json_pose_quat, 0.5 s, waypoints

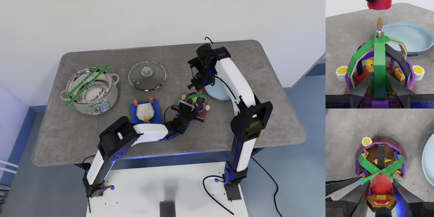R 389 -195 189, 17 10 -98, 48 -88 -1, 26. L 345 -168 101, 80 -49 -34, -52 -85 0, 13. Camera -118 -3 891, 50 -2 -87, -7 -100 -2
{"right": {"position": [0.389, -0.195, 0.189], "rotation": [0.028, -0.965, -0.244, -0.095], "gripper": 0.026}, "left": {"position": [0.345, -0.168, 0.101], "rotation": [0.155, 0.787, -0.224, 0.554], "gripper": 0.013}}

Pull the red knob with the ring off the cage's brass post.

{"right": {"position": [0.387, -0.199, 0.186], "rotation": [0.022, -0.966, -0.241, -0.088], "gripper": 0.000}, "left": {"position": [0.343, -0.168, 0.102], "rotation": [0.159, 0.787, -0.226, 0.551], "gripper": 0.030}}
